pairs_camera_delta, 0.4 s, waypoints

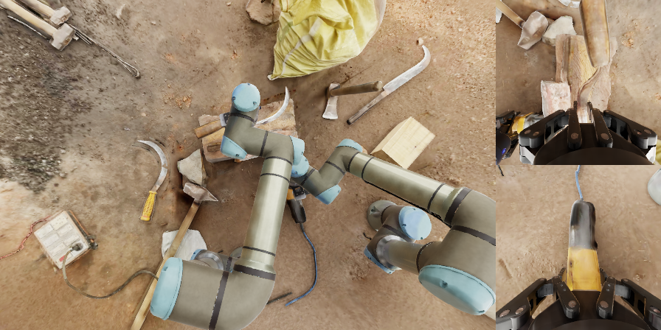R 186 101 1078, 8 33 94, -95 31 -3, 71. L -4 -150 944, 0 8 100, -23 -97 8, 24. Camera 1115, 0 -10 -100

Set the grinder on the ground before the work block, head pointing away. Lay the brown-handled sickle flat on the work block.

R: position x=+0 y=+0 z=+0 rotation rx=-0.1 ry=+0.0 rz=+0.0 grip=-41 | L: position x=+8 y=+1 z=+55 rotation rx=+0.1 ry=-0.1 rz=+0.7 grip=-24
